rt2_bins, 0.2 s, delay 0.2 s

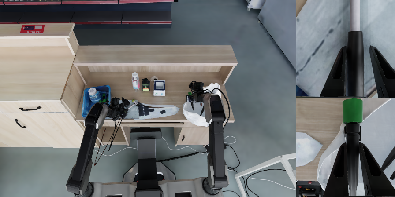R 551 -330 121, 52 1 -85, 2 -100 -1, 15. L 522 160 23, 47 -35 -81, -75 -64 -15, 30. Camera -114 -12 1153, 55 0 -83, -3 -100 -2

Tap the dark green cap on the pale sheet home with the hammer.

0 125 156 127 128 125 172 255 129 128 128 127 128 129 255
